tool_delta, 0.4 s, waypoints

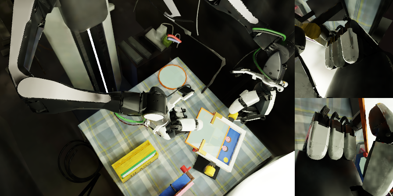R 162 778 270, 85 31 -44, 27 -95 -16, 5, tips 45 87 64, 45 56 69, 24 75 6, 38 73 -9, 50 73 -26. L 287 803 321, -65 11 -76, 41 88 -23, 25, tips 38 -97 71, 39 -45 74, 23 -73 11, 38 -72 -3, 48 -73 -18. Camera 924, 0 90 43, 100 0 0

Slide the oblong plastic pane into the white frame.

R502502541500499500495t500500500i500500500 L500500500500500500475t500500500
